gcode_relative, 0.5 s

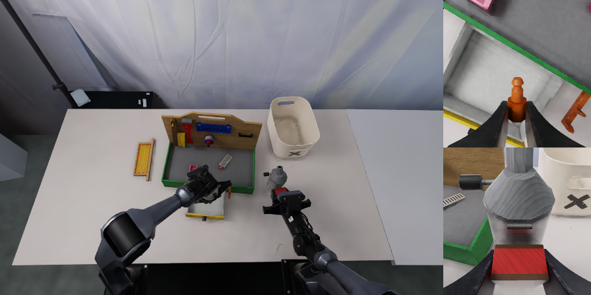R 269 -234 137, 86 13 -50, 14 -99 -1, 40. L 274 15 93, 13 -5 -99, 40 -91 10, 16. Camera -7 -1 988, 48 -3 -88, -2 -100 2

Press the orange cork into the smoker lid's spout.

T1 G91 G1 X0.0 Y0.0 Z0.0 A0.0 B0.0 C0.0 S0.0
T2 G91 G1 X7.1 Y-19.4 Z18.7 A2.2 B-7.5 C-18.6 S0.0
